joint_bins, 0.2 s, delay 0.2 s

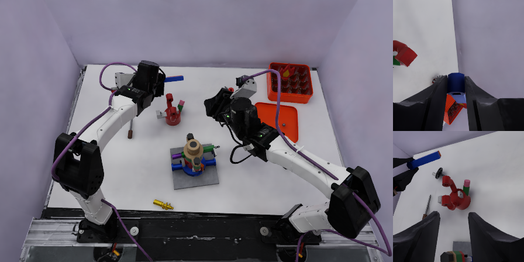R joints 39 79 57 6 18 39, 360 -44 261, 90 35 -26, 17 -83 -53, 34. L joints -22 100 82 -20 -21 -100, 487 143 228, 82 7 -57, 57 -5 82, 20. Camera -166 15 965, 51 0 -86, 0 -100 0

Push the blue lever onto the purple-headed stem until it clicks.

126 128 126 135 135 139 102 120 133 131 142 121 129 0
